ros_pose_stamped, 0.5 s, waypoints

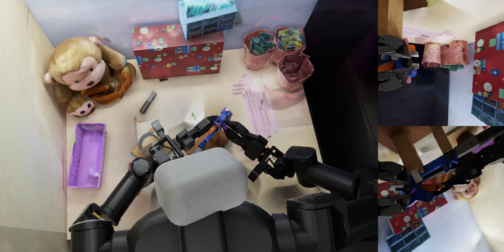R 417 -151 145, 72 69 -1, 32 -32 89, 20. L 447 -105 145, 54 -84 -2, 2 -1 100, 20. Camera 6 15 1266, 35 -2 -93, -10 -99 -2
right_pose: {position: {x: 0.4170, y: -0.1511, z: 0.1451}, orientation: {x: 0.424, y: 0.570, z: 0.694, w: 0.119}}
right_gripper: {position: 0.0197}
left_pose: {position: {x: 0.4468, y: -0.1054, z: 0.1455}, orientation: {x: 0.685, y: 0.205, z: 0.195, w: 0.671}}
left_gripper: {position: 0.0201}

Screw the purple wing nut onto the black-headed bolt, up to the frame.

right_pose: {position: {x: 0.4188, y: -0.1509, z: 0.1461}, orientation: {x: 0.528, y: 0.482, z: 0.699, w: -0.019}}
right_gripper: {position: 0.0000}
left_pose: {position: {x: 0.4473, y: -0.1051, z: 0.1455}, orientation: {x: 0.685, y: 0.205, z: 0.195, w: 0.671}}
left_gripper: {position: 0.0000}
